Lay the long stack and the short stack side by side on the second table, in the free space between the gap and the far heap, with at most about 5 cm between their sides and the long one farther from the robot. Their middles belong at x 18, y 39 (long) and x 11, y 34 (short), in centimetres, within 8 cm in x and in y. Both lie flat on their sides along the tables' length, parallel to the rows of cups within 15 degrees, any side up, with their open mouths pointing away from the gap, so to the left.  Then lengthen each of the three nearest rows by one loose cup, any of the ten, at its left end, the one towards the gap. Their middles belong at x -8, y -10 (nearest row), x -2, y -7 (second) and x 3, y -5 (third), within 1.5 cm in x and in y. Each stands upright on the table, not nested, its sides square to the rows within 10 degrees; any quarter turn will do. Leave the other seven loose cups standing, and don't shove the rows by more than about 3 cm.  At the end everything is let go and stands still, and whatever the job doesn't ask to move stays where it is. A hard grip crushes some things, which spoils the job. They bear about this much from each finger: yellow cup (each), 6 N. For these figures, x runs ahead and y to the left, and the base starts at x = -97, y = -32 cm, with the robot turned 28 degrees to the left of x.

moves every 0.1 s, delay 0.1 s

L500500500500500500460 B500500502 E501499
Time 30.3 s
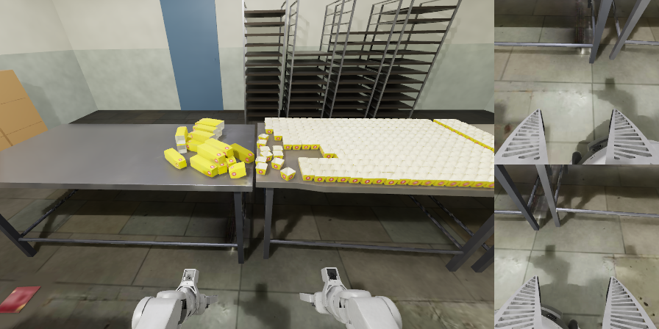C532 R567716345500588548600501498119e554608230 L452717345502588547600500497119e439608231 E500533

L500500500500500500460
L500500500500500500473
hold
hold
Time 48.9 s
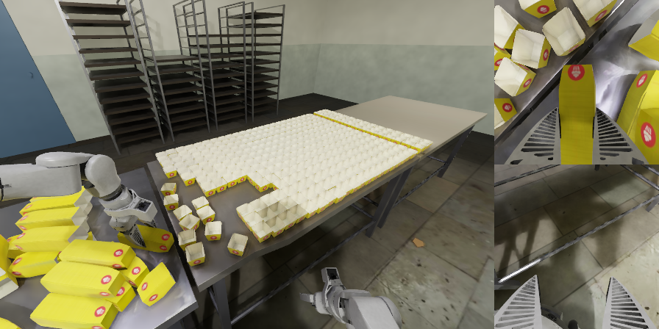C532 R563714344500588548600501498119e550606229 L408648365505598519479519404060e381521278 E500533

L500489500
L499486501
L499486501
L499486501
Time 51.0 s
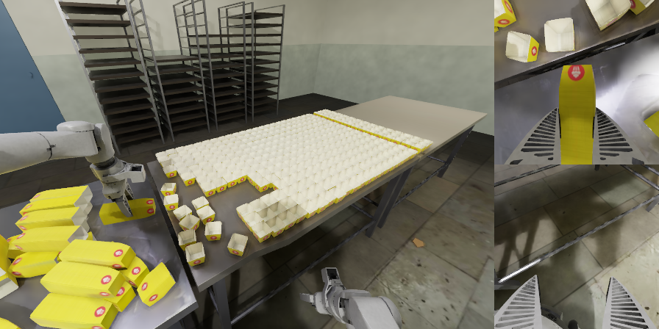C532 R563714344500588548600501498119e550606229 L380639394491598518529520406060e395522299 E500533

L495508512500485498500e523509521
L496506509500487498500e521508517
L500506506500490498500e516507513
L501505502500494499500e510505507
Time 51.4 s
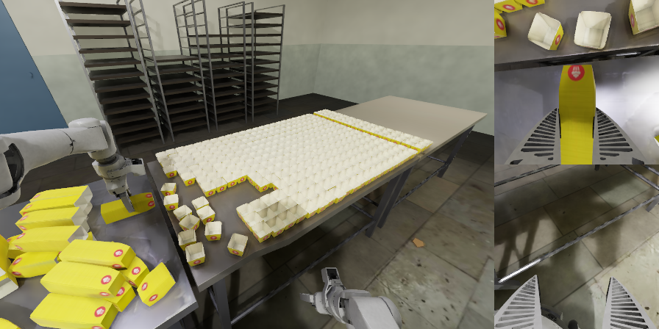C532 R563714344500588548600501498119e550606229 L377641399490598517548520414060e403525307 E500533

L501503500e504502503
hold
hold
hold
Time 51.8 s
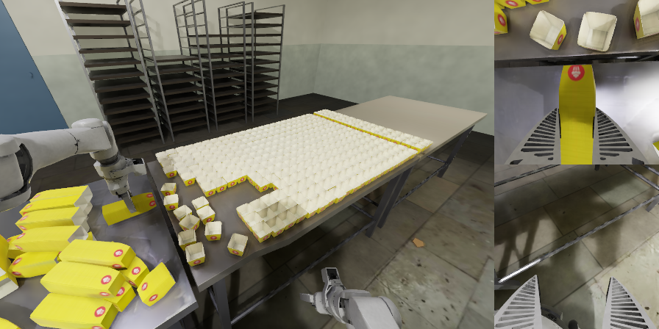C532 R563714344500588548600501498119e550606229 L378642399490598517551519416060e405526308 E500533

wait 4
L499505501
L499509501
L501512501
L502512501
L503511501
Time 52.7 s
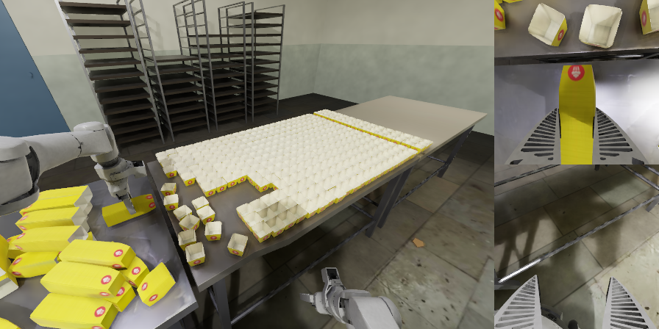C532 R563714344500588548600501498119e550606229 L377645400489598517551520416060e407528310 E500533

L503510500e510505506
L502506500499501500514e508503505
L501498503500501500508
L502503499
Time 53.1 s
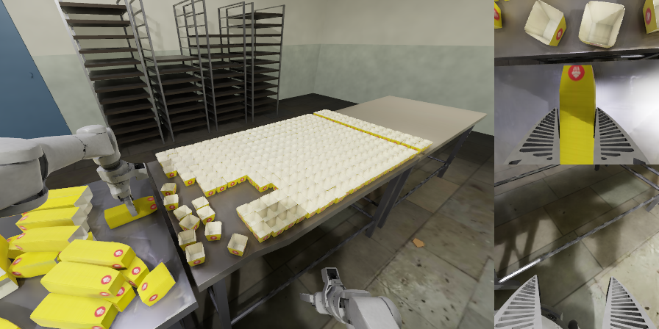C532 R563714344500588548600501498119e550606229 L377647401490598517551520416067e410529311 E500533

L501502498
hold
hold
L499496499
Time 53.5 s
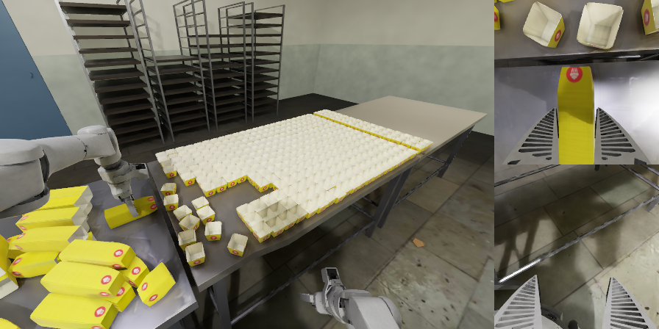C532 R563714344500588548600501498119e550606229 L378647400490598517551520416068e410529311 E500533

L499491499
L499487500
L499486500
L498487500
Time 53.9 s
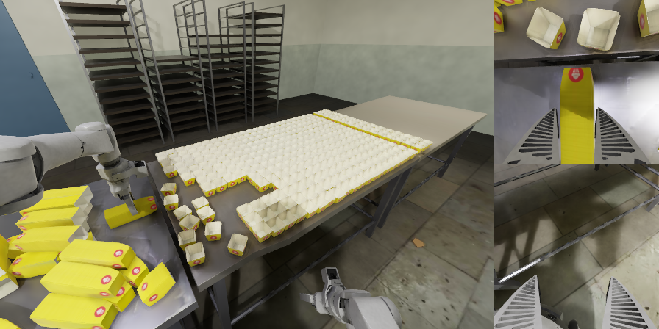C532 R563714344500588548600501498119e550606229 L378644400490598517551519416068e408527310 E500533

L498487500
L498487500
L498486500
L501490496500507500500
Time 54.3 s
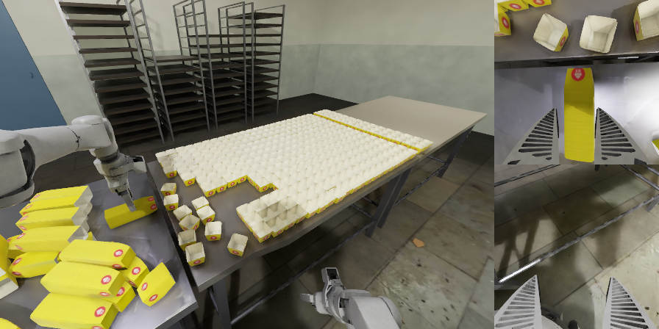C532 R563714344500588548600501498119e550606229 L378639400490598517551519416068e406524309 E500533

L503494493500512500500
L503496493500512500500e487489489
L503496494500511500500e491489492
L506491499501511500500
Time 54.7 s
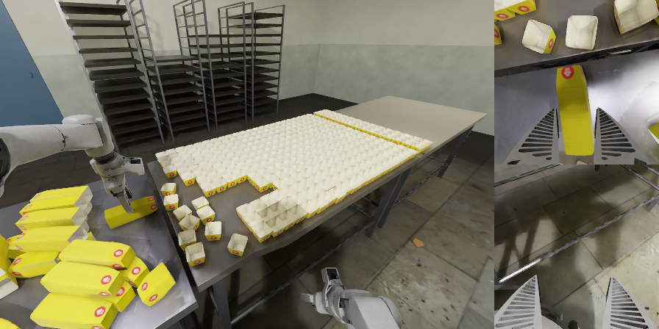C532 R563714344500588548600501498119e550606229 L379638397492598517538518409068e401521305 E500533

L505494497501510500500
L502497496500509500500
L501497496500508500500
L502498496500508500500
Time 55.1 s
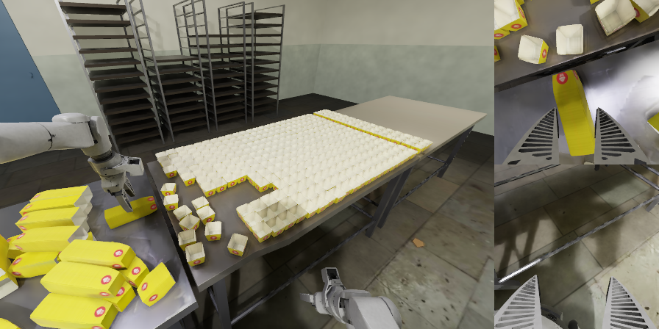C532 R563714344500588548600501498119e550606229 L381636396495598518526519405068e398519302 E500533

L502498495500507500500
L502499495500507500500
L502498496500506500500
L501499497500505500500e500494499
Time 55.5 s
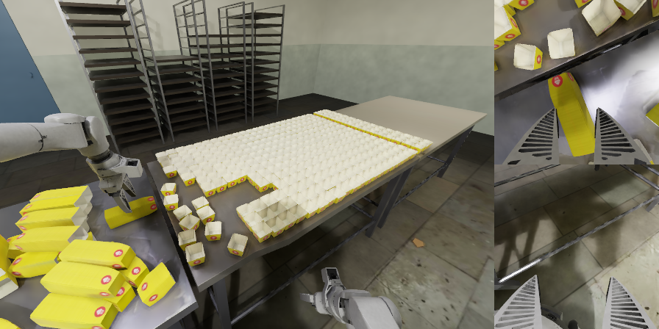C532 R563714344500588548600501498119e550606229 L382635395497598519516519403068e396518300 E500533

L501499497500504500500e501494500
L504494503501504499500
L505496501500504499500
L502499498500504500500
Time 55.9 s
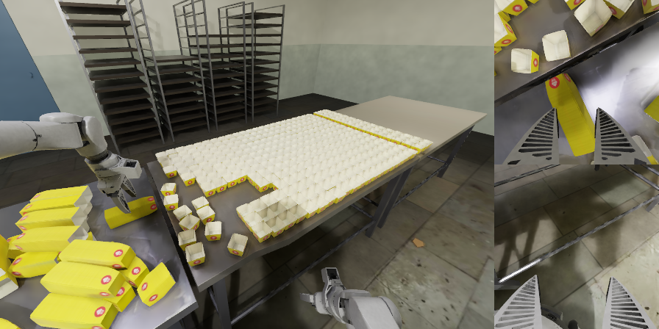C532 R563714344500588548600501498119e550606229 L382634394498598519511519402068e395516299 E500533

L502499498500504500500
L501500498500504500500
L501500498500503500500
L500499497500503500500
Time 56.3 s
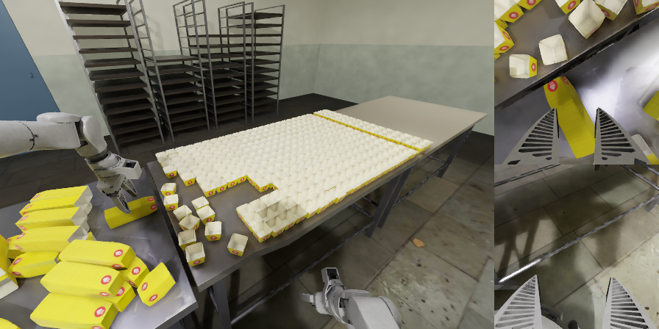C532 R563714344500588548600501498119e550606229 L383634393499598519506519402068e395516298 E500533

L501499497500504500500
L501499497500504500500
L501500497500504500500
L501500497500504500500e502495501
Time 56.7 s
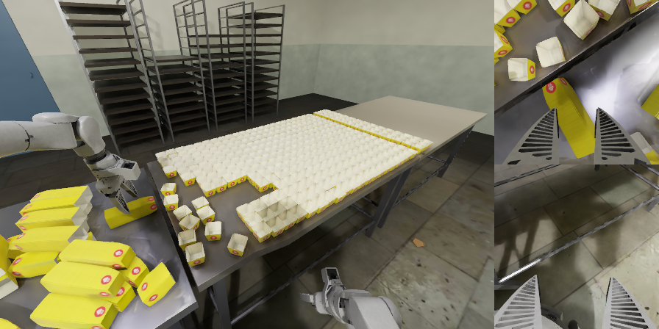C532 R563714344500588548600501498119e550606229 L383633392500598519501519402068e394515297 E500533

Le503495502
L504494506
L503497504
L502499501
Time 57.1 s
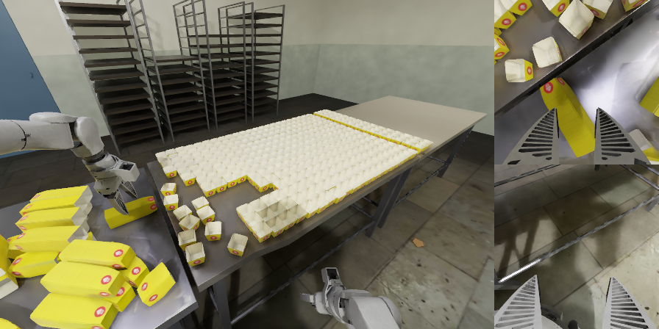C532 R563714344500588548600501498119e550606229 L383634391500598519498519402068e394514297 E500533

L502500501
hold
hold
hold
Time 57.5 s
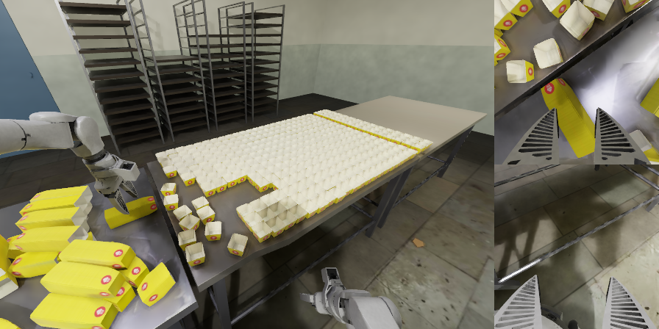C532 R563714344500588548600501498119e550606229 L383633392501598519498519402068e394514297 E500533

hold
L501500501500502501500e501500501
L505498504501506502500e500498500
L509496507503513505500e499496498
L517494509504520506500e498493496
L526491510505525507500e496492494
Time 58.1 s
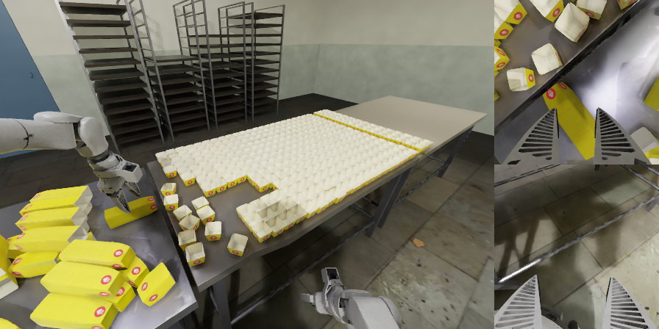C532 R563714344500588548600501498119e550606229 L386633393499598522485521403068e394513297 E500533

L534491508506530507500e495490492
L544492501506535507500e495489491
L552492493505539507500e494488490
L559493483504541507500e494488489
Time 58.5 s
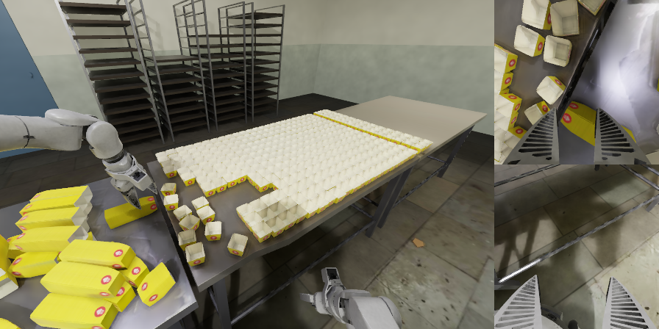C532 R563714344500588548600501498119e550606229 L401631395500596530442524422068e393510294 E500533

L560497469502543506500e494488489
L560499456500544505500e494488488
L553502445498543506500e494489487
L544504435497543506500e494490487
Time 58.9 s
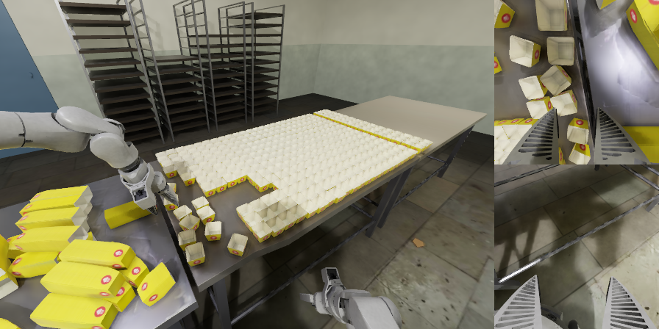C532 R563714344500588548600501498119e550606229 L425631380510596528406518471068e391505290 E500533

L533506428495541506500e494491487
L521504427494538507500e494491487
L509504429494535508500e495493488
L498503435494531508500e495494489
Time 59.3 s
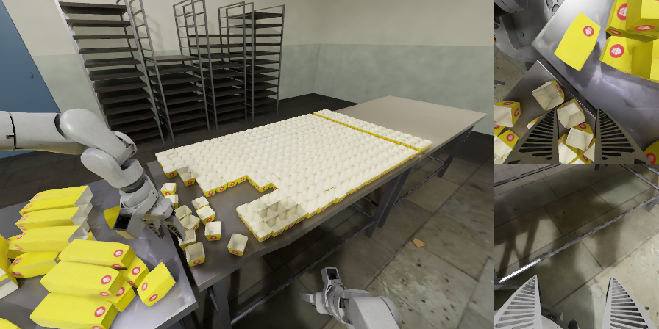C532 R563714344500588548600501498119e550606229 L436634350512598513404509526068e388502286 E500533

L491500445494526508500e496495490
L487499455495522508500e497496492
L486499465496517507500e497497493
L488498476497512505500e498498494
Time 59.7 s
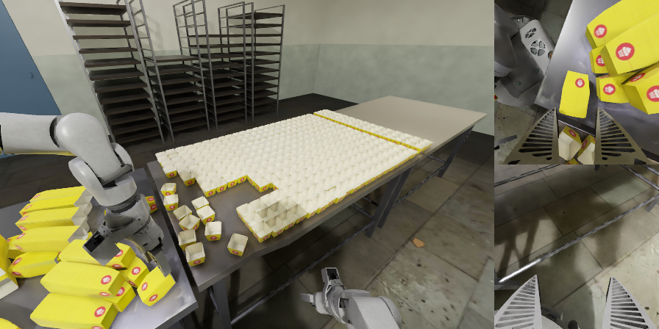C532 R563714344500588548600501498119e550606229 L432635328504600502418502558068e387500282 E500533

L492499487499507503500e498499496
L497499495500503501500e499499498
L499499500
L499500502
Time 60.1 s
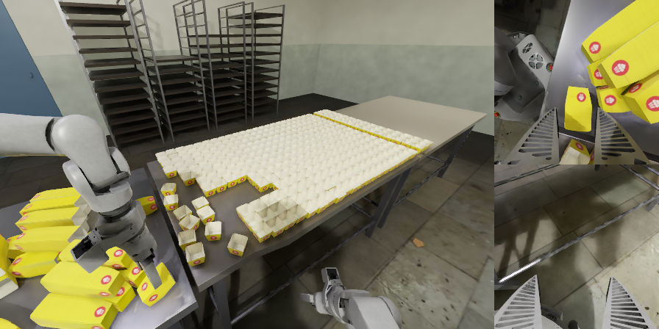C532 R563714344500588548600501498119e550606229 L429635323500600499424501565068e386499281 E500533

hold
hold
hold
hold
hold
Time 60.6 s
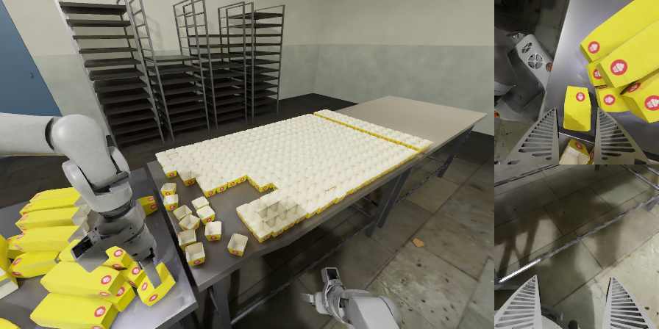C532 R563714344500588548600501498119e550606229 L429635323500600500424500565068e387499281 E500533

hold
L500503501
L500505502500501501500
L500507502500502501500e508492508
L500507503501502501500e509490509
L500507507
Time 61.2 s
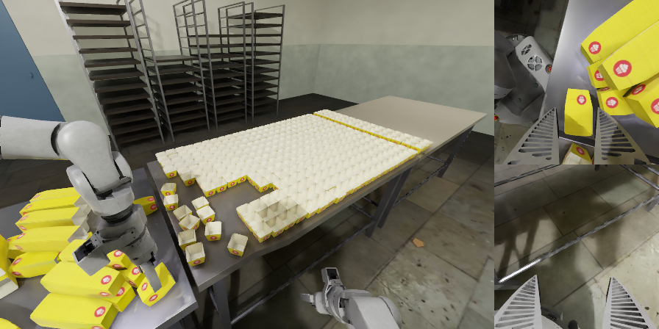C532 R563714344500588548600501498119e550606229 L429638322499600499425500566068e388499283 E500533

L501510505
L500514500
L500514500
L500514500e506500510
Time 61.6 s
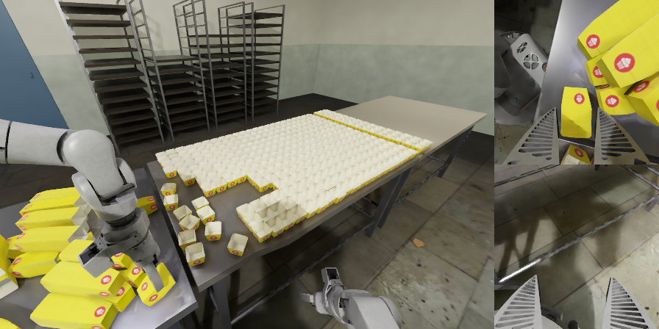C532 R563714344500588548600501498119e550606229 L429642324499600501425499567068e389498285 E500533

L500514500e507500510
L500507503500501500495
L499503502500500500495
L499501501500500500494
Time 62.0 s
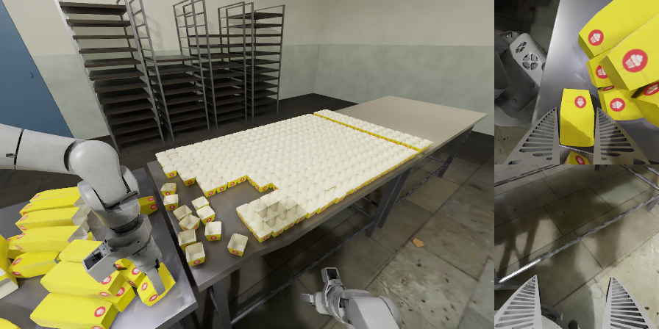C532 R563714344500588548600501498119e550606229 L429646324499600500426499567064e391499288 E500533

L500500501500500500494
L500500501500500500495
L499500501500500500494
L500500501500500500507
